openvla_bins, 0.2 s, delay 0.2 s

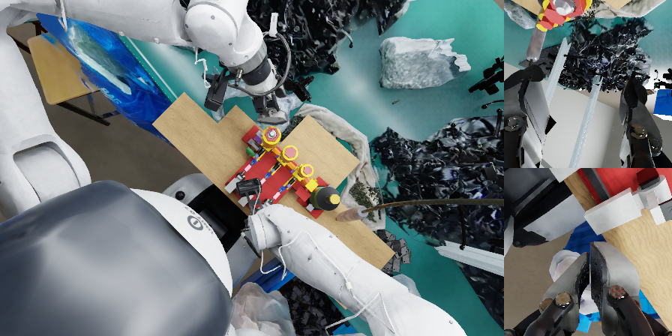R 15 156 833, -15 8 99, 96 -22 17, 0. L 57 -131 582, 43 40 81, 18 -92 35, 58. Camera 985, 0 -8 -100

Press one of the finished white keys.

129 127 135 129 135 127 0 128 128 128 128 128 128 124
